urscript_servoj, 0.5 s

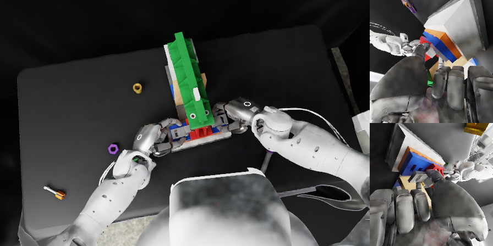R joints 54 -51 8 95 -96 -4 -8, 415 -92 103, -5 50 -87, -99 -10 0, 30, tips -44 -77 196, -42 -118 197, -23 -78 94, -2 -80 88, 17 -86 79. L joints 24 -38 33 83 -91 -22 11, 399 37 80, 11 -86 -51, 99 13 -1, 40, tips -54 72 192, -53 122 192, -27 82 91, -7 83 86, 12 89 76. Camera 188 52 1101, 23 -3 -97, -13 -99 0
servoj([0.9497, -0.8987, 0.1406, 1.6571, -1.6736, -0.0696, -0.1318]) # right
rq_move(173) # right
set_thumb([-0.044, -0.077, 0.196]) # right
set_index([-0.042, -0.118, 0.197]) # right
set_middle([-0.023, -0.078, 0.094]) # right
set_ring([-0.002, -0.080, 0.088]) # right
set_little([0.017, -0.086, 0.079]) # right
servoj([0.4130, -0.6638, 0.5827, 1.4410, -1.5851, -0.3885, 0.1977]) # left
rq_move(147) # left
set_thumb([-0.054, 0.072, 0.192]) # left
set_index([-0.053, 0.122, 0.192]) # left
set_middle([-0.027, 0.082, 0.091]) # left
set_ring([-0.007, 0.083, 0.086]) # left
set_little([0.012, 0.089, 0.076]) # left

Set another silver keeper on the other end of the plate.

servoj([0.9405, -0.8842, 0.1343, 1.6317, -1.6825, -0.0841, -0.1177]) # right
rq_move(193) # right
set_index([-0.042, -0.119, 0.197]) # right
set_middle([-0.022, -0.078, 0.094]) # right
rq_move(140) # left
set_thumb([-0.054, 0.072, 0.191]) # left
